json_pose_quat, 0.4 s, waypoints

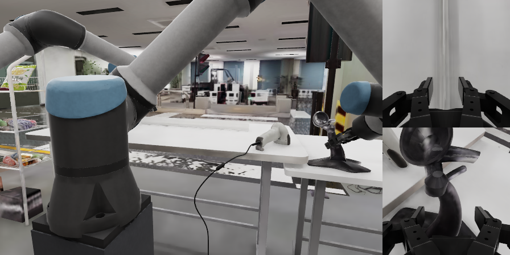R 556 -755 36, 73 36 -58, 55 -81 20, 68. L 830 76 93, 0 -42 -91, -100 1 0, 35. Camera -298 -522 225, 93 31 -19, 31 -95 0
{"right": {"position": [0.556, -0.755, 0.036], "rotation": [0.048, -0.834, -0.305, -0.457], "gripper": 0.068}, "left": {"position": [0.830, 0.076, 0.093], "rotation": [0.152, 0.688, -0.693, 0.153], "gripper": 0.035}}

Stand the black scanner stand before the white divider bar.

{"right": {"position": [0.566, -0.749, 0.030], "rotation": [0.045, -0.833, -0.304, -0.460], "gripper": 0.053}, "left": {"position": [0.829, 0.077, 0.094], "rotation": [0.153, 0.688, -0.693, 0.155], "gripper": 0.036}}
